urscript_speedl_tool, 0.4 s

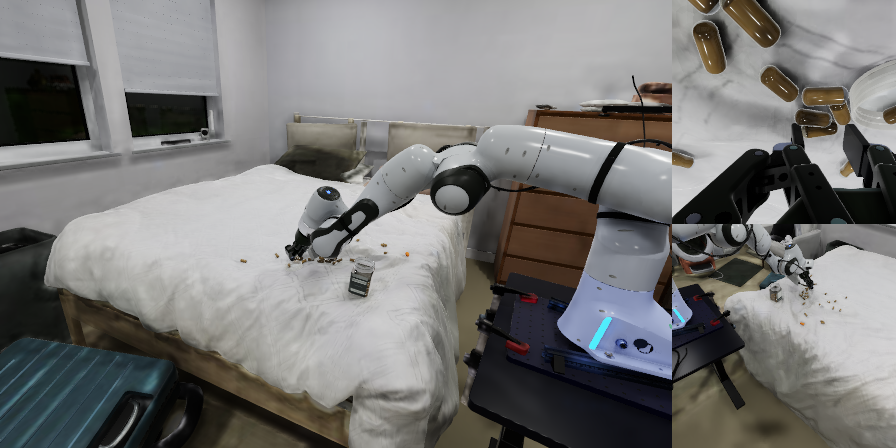R -127 539 1106, -33 83 46, -72 9 -69, 35. Camera 564, 1 35 94, 100 -4 0

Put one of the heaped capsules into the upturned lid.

speedl(in_tool([-0.001, 0.000, 0.000, 0.00, 0.00, 0.00]), a=5)
rq_move(152)
